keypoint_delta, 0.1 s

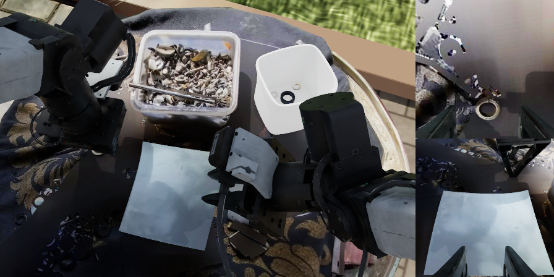R 1 628 302, -83 51 24, 22 -10 97, 30. L -169 675 397, 3 99 14, 98 0 -21, 49. Camera 699, -1 86 51, 100 1 0

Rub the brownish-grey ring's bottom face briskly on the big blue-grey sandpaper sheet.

R500500500501500504499500496 L499506500504500496495501497
